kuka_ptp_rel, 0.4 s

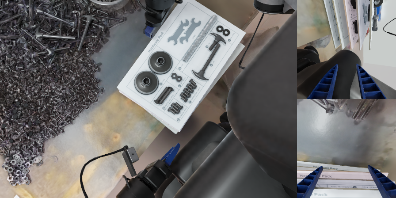R joints -49 -37 49 -62 122 -76 107, 401 -235 67, -2 0 -100, 20 -98 0, 102. L joints 7 35 -39 -75 -61 -54 -40, 98 38 51, 2 -93 -36, -7 -36 93, 40. Camera 152 99 1002, 12 -13 -99, -74 -67 0

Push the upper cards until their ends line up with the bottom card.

R: PTP_REL {A1 2.55, A2 -5.44, A3 3.32, A4 -7.72, A5 -2.56, A6 1.99, A7 8.94}
L: GRIP(39.7)
